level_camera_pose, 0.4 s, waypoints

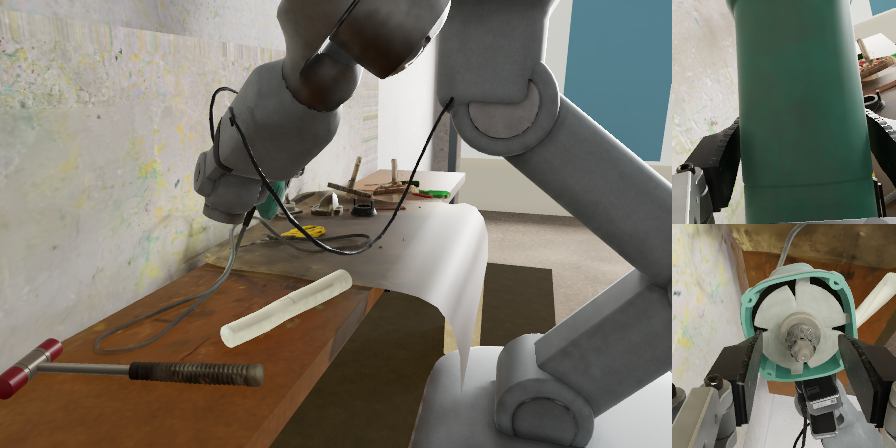R -70 32 1059, -31 81 -50, 93 16 -32, 47. L -104 124 1009, 11 4 99, 95 30 -12, 65. Camera 325, 0 25 97, 100 0 0
R482508515469581450593516468047 L474531502511504599595530488065

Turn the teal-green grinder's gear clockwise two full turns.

R483508515469581450593516468012 L474531502511504599595529488024
